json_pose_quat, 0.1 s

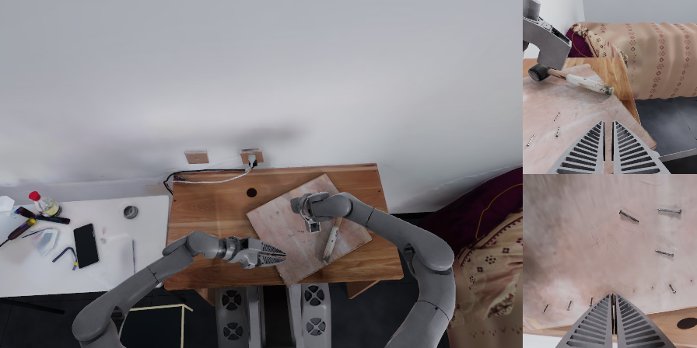R 608 -115 39, 43 10 -90, -20 98 1, 3. L 383 -32 91, -4 -84 -54, -100 5 0, 11. Camera 80 50 1302, 47 -2 -88, -6 -100 -1
{"right": {"position": [0.608, -0.115, 0.039], "rotation": [0.226, -0.095, 0.969, 0.028], "gripper": 0.003}, "left": {"position": [0.383, -0.032, 0.091], "rotation": [0.346, 0.606, -0.635, 0.331], "gripper": 0.011}}

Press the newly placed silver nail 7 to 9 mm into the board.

{"right": {"position": [0.604, -0.115, 0.031], "rotation": [0.222, -0.095, 0.970, 0.029], "gripper": 0.000}, "left": {"position": [0.384, -0.032, 0.091], "gripper": 0.012}}
